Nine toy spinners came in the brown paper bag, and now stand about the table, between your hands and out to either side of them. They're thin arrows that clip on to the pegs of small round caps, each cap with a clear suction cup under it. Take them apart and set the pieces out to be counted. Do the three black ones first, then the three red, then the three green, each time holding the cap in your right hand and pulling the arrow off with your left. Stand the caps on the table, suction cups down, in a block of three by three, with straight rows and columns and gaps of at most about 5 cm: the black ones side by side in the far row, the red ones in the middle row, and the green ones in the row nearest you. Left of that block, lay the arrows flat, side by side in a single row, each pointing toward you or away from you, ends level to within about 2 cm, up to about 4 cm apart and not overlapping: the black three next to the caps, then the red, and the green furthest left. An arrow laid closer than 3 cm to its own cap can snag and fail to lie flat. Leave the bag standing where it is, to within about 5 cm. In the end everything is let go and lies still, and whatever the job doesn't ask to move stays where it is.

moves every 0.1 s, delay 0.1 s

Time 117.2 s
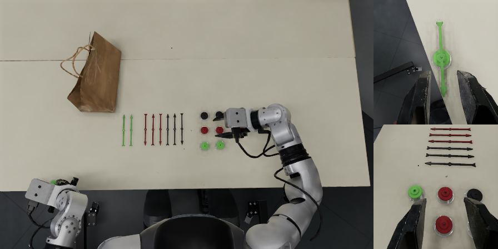C580 R518702280419558490488501599037e567668239 L408707238442579519532500595025e429660185

L499514499e505511499
L500507499e504508498
L501503500
hold
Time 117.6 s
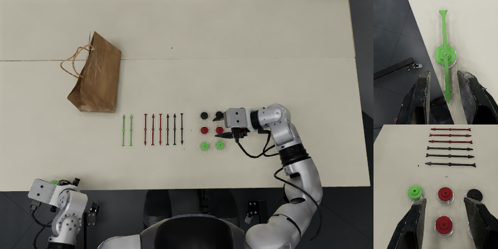C580 R518702280419557490488501599037e567668240 L408711237444581519532501595025e430663185

hold
hold
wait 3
L501499500501500500475
L501498501500500500475
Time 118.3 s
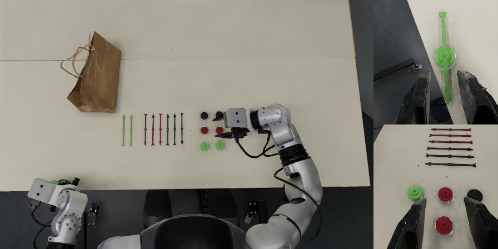C580 R518701280419557490488501599037e567668240 L408711238444580519533501595013e430663185

L501498501500500500488
hold
L500486500501501501500
L501473501502503503500
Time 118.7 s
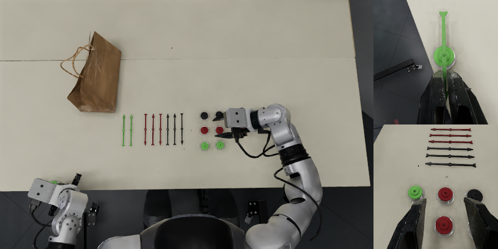C580 R518701280419557490488501599037e567668240 L408709238443580520533500594003e430662185

L515468509503512504498e499491495
L529470518503520505498e498494500
Re503494502 L549479528503530504498
Re503493502 L561486534503537505498
